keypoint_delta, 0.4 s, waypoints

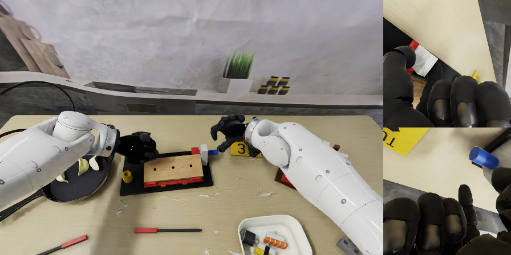R 84 534 442, -44 89 -14, 18 -6 -98, 35, tips -44 -141 186, -26 -182 188, -26 -129 97, -21 -133 86, 2 -125 79. L -155 543 420, -6 88 47, 99 0 13, 28, tips -36 130 200, -16 162 195, -20 121 110, -9 124 99, -1 121 84. Camera 615, -1 72 70, 100 1 0

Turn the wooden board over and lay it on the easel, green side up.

R490475490498501510502499490t497503501i497496501 L499470490507500500497500500t501501500i501499500
